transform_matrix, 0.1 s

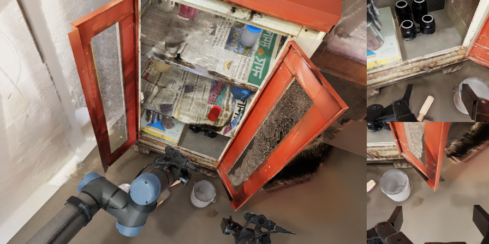R 315 -227 344, 62 -1 -79, -1 -100 0, 87. L 448 37 318, 68 -19 -71, -28 -96 0, 60. Camera 13 10 1254, 55 7 -83, 31 -94 13
right matrix: 0.786 -0.010 0.618 0.315 -0.007 -1.000 -0.008 -0.227 0.618 0.002 -0.786 0.344; gripper: 0.087
left matrix: 0.682 -0.279 0.676 0.448 -0.201 -0.960 -0.193 0.037 0.703 -0.004 -0.711 0.318; gripper: 0.060

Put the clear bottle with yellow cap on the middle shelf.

right gripper: 0.088
left matrix: 0.686 -0.345 0.641 0.420 -0.253 -0.939 -0.234 0.055 0.682 -0.002 -0.731 0.250
